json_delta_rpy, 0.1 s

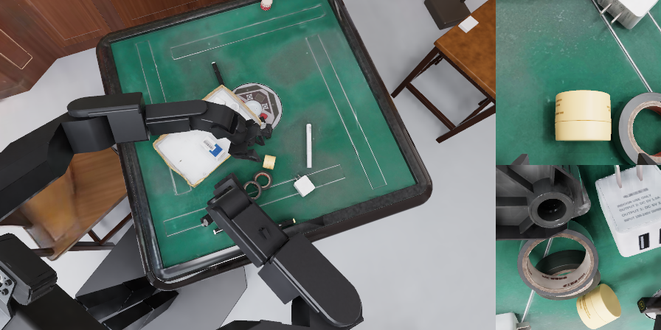R 391 -107 92, 46 4 -89, 28 94 19, 78. L 521 -68 76, 15 -64 -75, -90 -41 17, 54. Camera 292 -211 926, 20 16 -97, 60 -80 -1

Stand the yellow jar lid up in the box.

{"right": {"grip": 0.79}, "left": {"position": {"x": 0.1, "y": 0.1, "z": -0.4}, "grip": 0.55}}
